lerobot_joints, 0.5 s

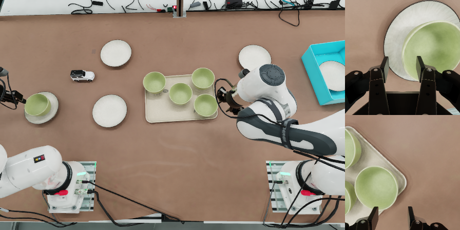R joints 12 -19 40 -155 22 150 79, 287 -184 193, 14 14 -98, -70 -69 -20, 46. L joints 24 9 17 -139 -16 139 54, 356 807 101, -1 -19 -98, -1 -98 19, 45. Camera -39 22 1038, 32 2 -95, 0 -100 -2
{"right_j1.pos": 12.4, "right_j2.pos": -19.0, "right_j3.pos": 40.2, "right_j4.pos": -155.0, "right_j5.pos": 22.2, "right_j6.pos": 150.0, "right_j7.pos": 79.0, "right_grip.pos": 52, "left_j1.pos": 24.1, "left_j2.pos": 9.3, "left_j3.pos": 17.4, "left_j4.pos": -139.0, "left_j5.pos": -16.3, "left_j6.pos": 139.2, "left_j7.pos": 54.3, "left_grip.pos": 51}

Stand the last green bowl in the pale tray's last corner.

{"right_j1.pos": 12.4, "right_j2.pos": -19.0, "right_j3.pos": 40.2, "right_j4.pos": -155.0, "right_j5.pos": 22.2, "right_j6.pos": 150.0, "right_j7.pos": 79.0, "right_grip.pos": 51, "left_j1.pos": 24.1, "left_j2.pos": 8.6, "left_j3.pos": 17.4, "left_j4.pos": -139.7, "left_j5.pos": -16.1, "left_j6.pos": 139.2, "left_j7.pos": 54.1, "left_grip.pos": 51}
